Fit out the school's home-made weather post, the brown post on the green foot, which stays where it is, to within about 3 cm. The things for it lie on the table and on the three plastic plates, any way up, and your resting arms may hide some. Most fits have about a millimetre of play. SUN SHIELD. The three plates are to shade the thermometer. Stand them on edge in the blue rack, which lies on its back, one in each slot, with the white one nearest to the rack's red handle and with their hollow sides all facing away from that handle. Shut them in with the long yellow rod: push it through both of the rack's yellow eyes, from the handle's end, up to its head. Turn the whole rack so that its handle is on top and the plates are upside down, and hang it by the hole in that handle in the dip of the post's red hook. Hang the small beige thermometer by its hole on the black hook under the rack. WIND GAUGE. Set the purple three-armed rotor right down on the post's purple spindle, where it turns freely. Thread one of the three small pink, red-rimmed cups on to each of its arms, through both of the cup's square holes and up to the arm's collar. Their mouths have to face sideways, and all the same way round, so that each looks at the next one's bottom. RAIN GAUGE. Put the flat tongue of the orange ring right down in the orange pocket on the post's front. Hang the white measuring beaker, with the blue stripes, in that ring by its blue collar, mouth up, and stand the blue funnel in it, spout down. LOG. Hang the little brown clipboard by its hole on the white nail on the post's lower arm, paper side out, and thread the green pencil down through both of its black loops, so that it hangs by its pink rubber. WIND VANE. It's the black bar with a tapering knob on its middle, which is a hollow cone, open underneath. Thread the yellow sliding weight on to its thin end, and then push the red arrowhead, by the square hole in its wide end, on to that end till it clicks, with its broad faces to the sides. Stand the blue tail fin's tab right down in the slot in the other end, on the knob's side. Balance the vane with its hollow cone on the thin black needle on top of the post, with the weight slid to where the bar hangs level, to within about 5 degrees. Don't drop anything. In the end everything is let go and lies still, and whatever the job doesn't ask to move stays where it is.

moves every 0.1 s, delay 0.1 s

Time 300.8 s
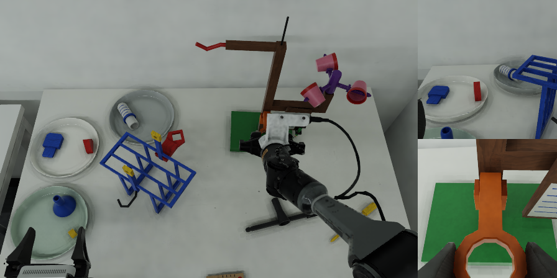C560 R536696364504566575600502494044 L426678303501508600600502499089

R502508499
R502508499
R502507499
R500508498498500498490
R498509497
R498509497
R498509498
R499509498
R499509498
R499509498
R499509498
R499509498
R499509498
R499509498
R499509498
R500497500500501500490
R501485503501501501490
R500482503
R498480502
R497476501
R498474501503500501490
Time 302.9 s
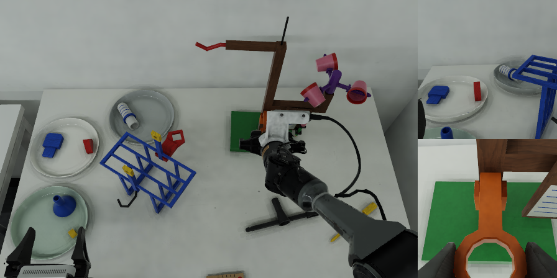C560 R536695364504568574600501494044 L426678303501508600600502499089

R498472501503500501490
R498473501503500501490
R499478500
R500482499501500500490
R500485499
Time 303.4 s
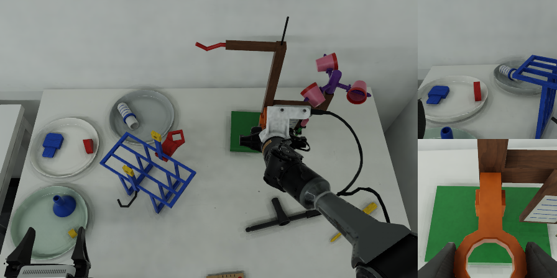C560 R536691364504568573600500494044 L426678303501508600600502499089

R500486499
R500487499
R500487500503501502490
R500487500503501502490
R500488500503501502490
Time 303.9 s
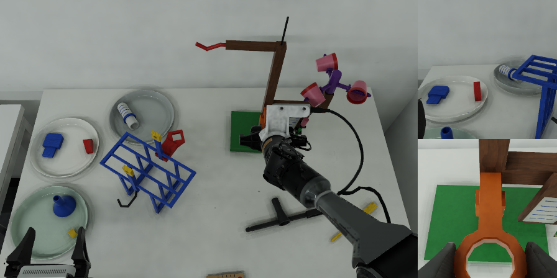C560 R536691364505569573600499495044 L426678303501508600600502499089

R499490500
R499494500
R499497500
hold
hold
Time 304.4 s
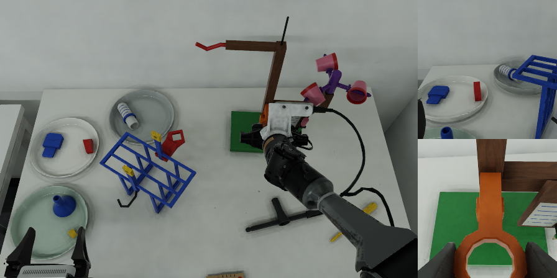C560 R536688364504567574600501494044 L426678303501508600600502499089

hold
hold
R500497500499500500490
R501493500498500500490
R501491500497500500490
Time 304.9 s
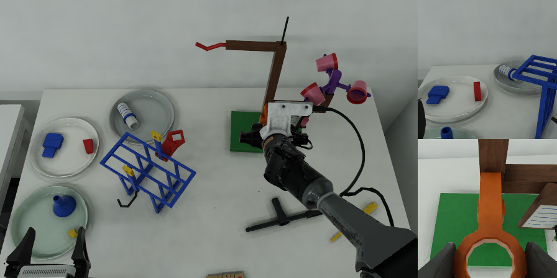C560 R536687364504567574600500494044 L426678303501508600600502499089

R501491500496500501490
R502500500496500501490
R502507500
R501511500
R500513500
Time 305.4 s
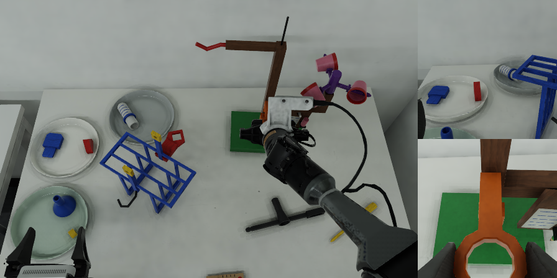C560 R536685364504569572600500494044 L426678303501508600600502499089

R500514500498500500490
R500509501
R499503501500499500490
R499502501
R499503501
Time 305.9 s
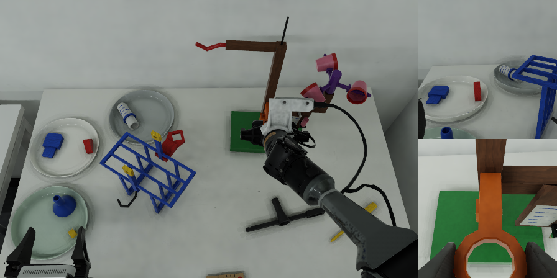C560 R536686364505569572600500493044 L426678303501508600600502499089

R499503501
R499503501
R499503501
R499503501
R499503501
R499503501
R499503501
R500503500
R501503500
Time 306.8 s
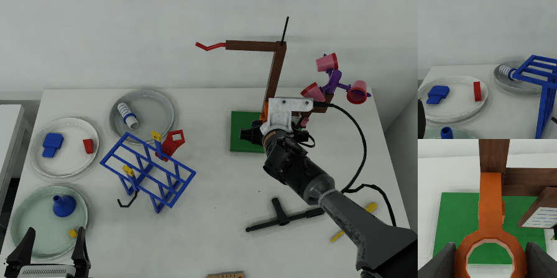C560 R536685364504569572600501494044 L426678303501508600600502499089

R501503500
hold
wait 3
R500502500
R500503500
R500505500
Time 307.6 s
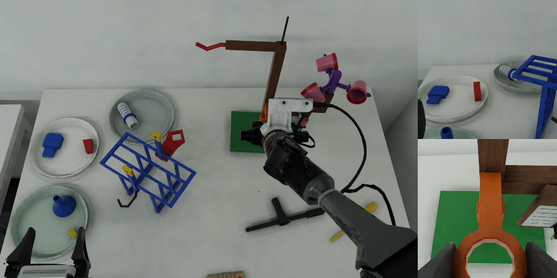C560 R536686364504569572600500494044 L426678303501508600600502499089

R499505500
R499505500
R499505499
R499506499
R499507499
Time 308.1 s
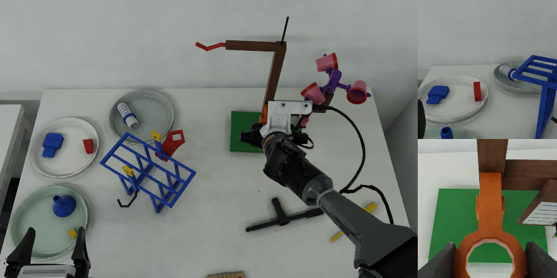C560 R536689364504569572600500494044 L426678303501508600600502499089

R499508499
R498509499
R498507499
R498507499
R497507499
